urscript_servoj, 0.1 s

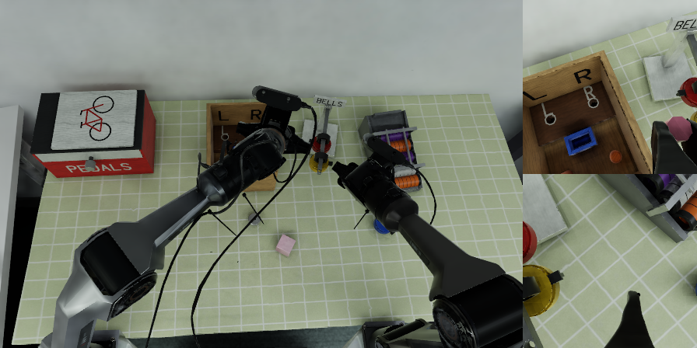R joints 18 87 -53 -29 48 76, 319 -278 125, 33 -28 -90, -65 -76 0, 52. L joints -53 120 -113 25 51 -39, 411 -92 213, 62 -25 -75, -37 -93 0, 14. Camera -1 -7 909, 41 -6 -91, -5 -100 4
servoj([0.3165, 1.5269, -0.9165, -0.5104, 0.8441, 1.3289]) # right
rq_move(123) # right
servoj([-0.9213, 2.1011, -1.9760, 0.4423, 0.8916, -0.6871]) # left
rq_move(219) # left

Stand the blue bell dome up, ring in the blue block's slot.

servoj([0.2849, 1.4865, -0.7917, -0.5659, 0.8251, 1.4903]) # right
rq_move(122) # right
servoj([-1.0068, 2.1813, -2.0930, 0.4994, 0.9421, -0.7525]) # left
rq_move(255) # left
